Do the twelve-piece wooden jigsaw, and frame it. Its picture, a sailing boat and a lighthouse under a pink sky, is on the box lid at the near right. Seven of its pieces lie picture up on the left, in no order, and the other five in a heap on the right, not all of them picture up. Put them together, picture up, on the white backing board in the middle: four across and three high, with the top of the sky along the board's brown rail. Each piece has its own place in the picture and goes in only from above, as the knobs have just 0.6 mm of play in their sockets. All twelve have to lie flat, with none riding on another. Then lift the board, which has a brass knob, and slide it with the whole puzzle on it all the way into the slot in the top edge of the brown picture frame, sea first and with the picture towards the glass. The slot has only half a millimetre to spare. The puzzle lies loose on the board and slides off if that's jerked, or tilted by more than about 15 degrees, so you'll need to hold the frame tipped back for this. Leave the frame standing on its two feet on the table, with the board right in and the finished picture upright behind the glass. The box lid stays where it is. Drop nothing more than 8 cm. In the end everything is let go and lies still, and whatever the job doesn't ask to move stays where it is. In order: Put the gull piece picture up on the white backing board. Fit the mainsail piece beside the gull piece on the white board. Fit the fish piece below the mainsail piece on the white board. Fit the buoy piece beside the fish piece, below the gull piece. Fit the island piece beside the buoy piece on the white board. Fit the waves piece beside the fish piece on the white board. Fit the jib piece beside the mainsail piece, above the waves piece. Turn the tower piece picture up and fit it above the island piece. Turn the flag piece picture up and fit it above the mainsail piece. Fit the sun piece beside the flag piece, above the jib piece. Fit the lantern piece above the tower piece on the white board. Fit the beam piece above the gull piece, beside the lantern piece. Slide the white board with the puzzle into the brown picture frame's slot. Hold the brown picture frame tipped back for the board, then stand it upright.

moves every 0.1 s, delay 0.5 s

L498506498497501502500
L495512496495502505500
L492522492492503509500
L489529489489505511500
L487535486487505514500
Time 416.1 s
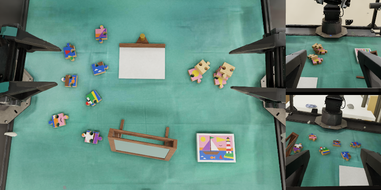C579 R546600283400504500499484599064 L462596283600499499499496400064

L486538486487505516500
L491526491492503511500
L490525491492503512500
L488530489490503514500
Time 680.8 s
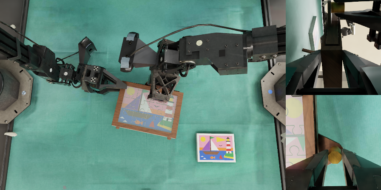C579 R509646291471596503520503598016 L492646284598502482502400501024

R499500493
R499500493
R499500493
R499500493
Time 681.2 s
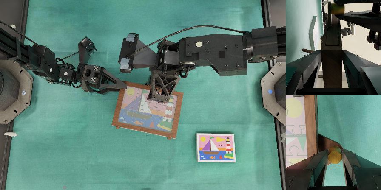C579 R509646290471596503520503598016 L491646284598502482502400501024

R499500493
R499500493
R498499493
R499500493
R499499493
R499499493
R499499495499499500517
R499500497499499500517
R500500497499499500513
R503502499
R503496499
R503491499
R510481500
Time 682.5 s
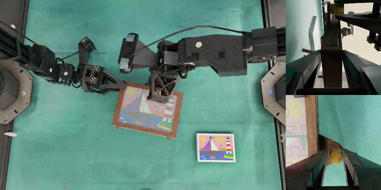C579 R508645290470595503520503598028 L491647284598502482502400501024

R517474502
R529475506 L499497496503500499490
R540482509 L499495493506500499490
R545490511 L498493490508501498490
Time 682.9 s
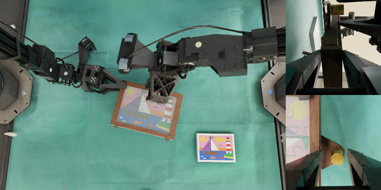C579 R508644289471596503520503598030 L491647284598502482502400501024

R546494513 L498491488510502498490
R548495513 L498491486511502498490
R547497512500502498500 L498492486510502498490
R547497512500502498500 L497492485511502497490
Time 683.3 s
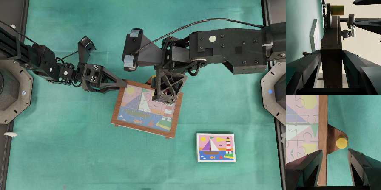C579 R514636288469595502518504598031 L491646285599502484502400499024

R548498512500502497500 L496492483512502497490
R547500512500502496500 L497492483512502497490
R533503509500502496500 L496491479514502497490
R519506507500502497500 L495490476517502497490
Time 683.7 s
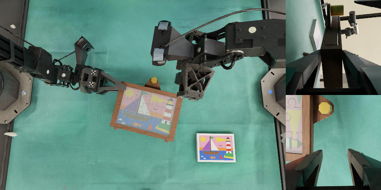C579 R528632290468595502518504598031 L491644283599501484499401487024

R512508506500501497500 L495490474520502496490
R509509506500501497500 L494492472520502496490
R509509506500502496500 L494494472520502497490
R509509506499502496500 L493495471520502497490
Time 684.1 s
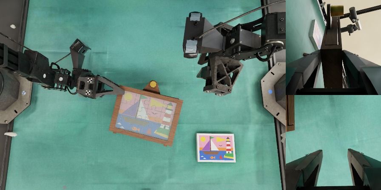C579 R540629292468595502518504598031 L490641279599500485495404472024

R507506505499501497500 L493497470520502497490
R504504502 L493499470520502497490
R502503500 L492502472519502497490
L493503473519502497490
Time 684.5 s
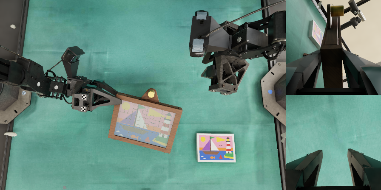C579 R541629293468595502518504598031 L489637272599498485490415449024

L493505473518502497490
L494505475515502497490
L496504482510502499490
L497504484508502499490
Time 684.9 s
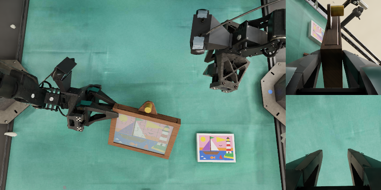C579 R542630294470596502519504598031 L487636264599497484486432428024

L497505484507502499490
L497505484507502499490
L498505486505502500490
L498505487505502500490
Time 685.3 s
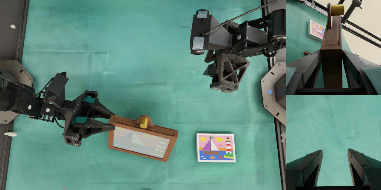C579 R542630294471596502519504598031 L485637258598496483484449416024

L498505486506502500490
L497505486506502499490
L498504488503502500490
L499503491
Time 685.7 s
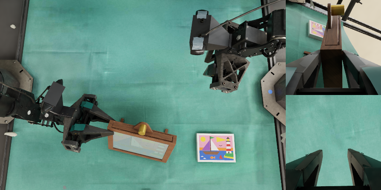C579 R542631294471596502519504598031 L485638255598496483483457411024

L499503493
L499503493
L499503493
L499503493
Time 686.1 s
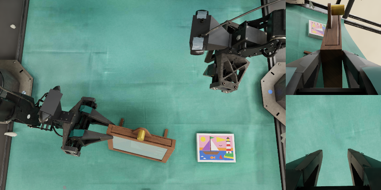C579 R542631294471596502519504598031 L484638253598496482482465408024

L499503494
L499502495
L500502497
L500501497
L500500498
L500501498
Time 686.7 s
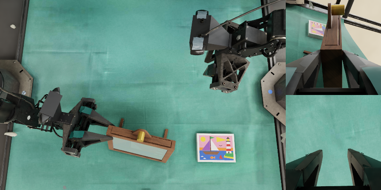C579 R542631294471596502519504598031 L484639252598496482482465408024

hold
L500500499500501500527
L499501499500501500527
L499500500500500500521
L500497500
L500498500
hold
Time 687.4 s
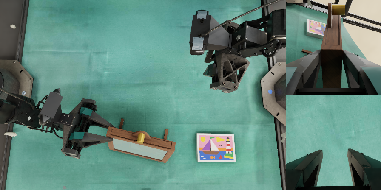C579 R542631294471596502519504598031 L484639251598497481481464409029

L500497500
L494498501
L488498502
L480499503
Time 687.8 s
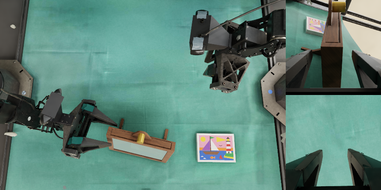C579 R542631294471596502519504598031 L484640251598497481481464409049

L478499505
L479499506
L486499504
L488498504
L489497504
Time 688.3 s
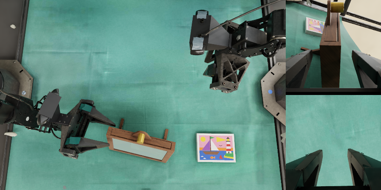C579 R542631294471596502519504598031 L481639251598496481481464409049

L489496504
L489497504
L489498504
L490498503
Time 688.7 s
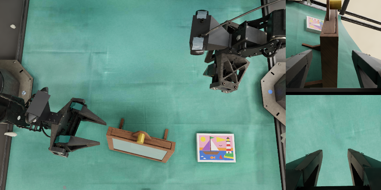C579 R542631294471596502519504598031 L476639252598496481481464409049

L491497503
L493499503
L496502503
L497502503
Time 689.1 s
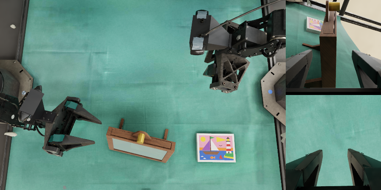C579 R542631294471596502519504598031 L473637253598496481481464409049

L498502503
L498503503
L498503502
L498501502
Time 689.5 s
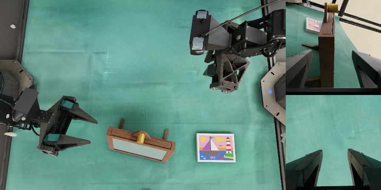C579 R542631294471596502519504598031 L471636253598495481480464409049

L499501501
hold
hold
hold
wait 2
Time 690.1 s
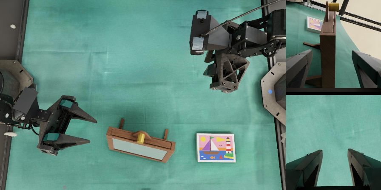C579 R542631294471596502519504598031 L471637253598496481481464409049

hold
hold
hold
hold
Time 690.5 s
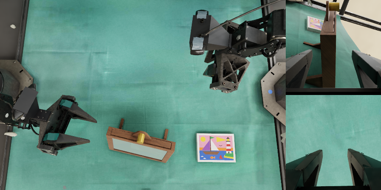C579 R542631294471596502519504598031 L471637254598496481481464409049

hold
hold
hold
hold
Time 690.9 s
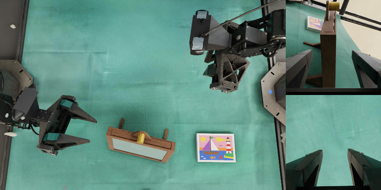C579 R542631294471596502519504598031 L471637254598497481481464409049

done
